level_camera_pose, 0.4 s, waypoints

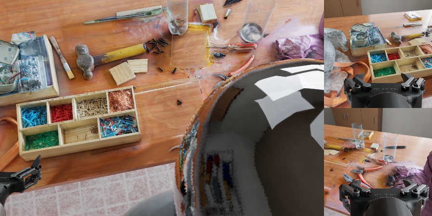R 343 855 403, -38 57 73, 88 -1 47, 102. L -321 874 256, 3 65 76, 100 -2 -3, 92. Camera 1009, 0 92 39, 100 0 0
R586714351462557573588499547102 L420719314503565576600498497092

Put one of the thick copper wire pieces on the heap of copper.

L429719325500582557600496506020
